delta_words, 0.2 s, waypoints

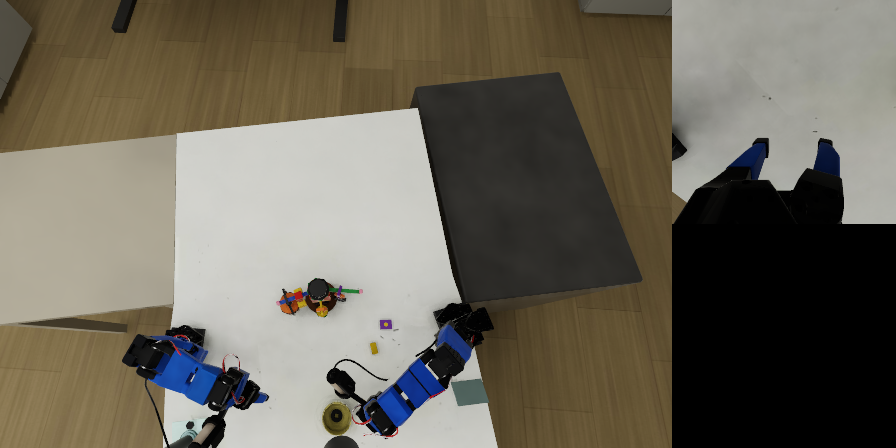R 59 852 -120, -2 100 -1, 68 2 73, 17. L -186 801 -74, 3 100 -2, 86 -4 -51, 45. Camera 894, -1 94 33, 100 1 0

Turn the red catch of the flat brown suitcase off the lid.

R right 2 down 11 near 1 tipaway 0 open 1 L right 0 ccw 1 open 1
